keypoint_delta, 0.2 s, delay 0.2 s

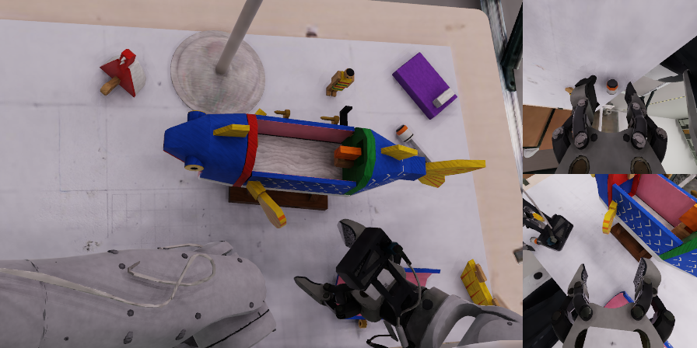R 292 763 128, -63 55 54, 64 -3 77, 89. L 72 835 16, -22 97 -13, 52 0 -85, 47. Camera 852, 26 92 28, 96 -27 0

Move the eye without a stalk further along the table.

R500500500497500496503500503 L500502497475500541525500460
